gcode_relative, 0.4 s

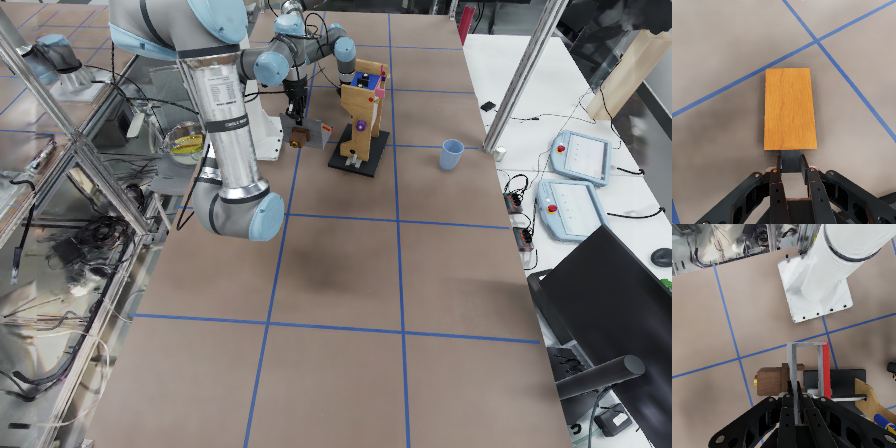R 241 -207 266, 0 4 -100, 27 96 4, 7. L 412 205 34, 12 21 -97, 86 -51 0, 30. Camera 414 -1141 1008, -3 58 -82, 100 6 0

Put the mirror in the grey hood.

T1 G91 G1 X0.0 Y0.0 Z0.0 A0.0 B0.0 C0.0 S0.0
T2 G91 G1 X0.1 Y0.1 Z20.4 A0.0 B0.0 C0.0 S0.0
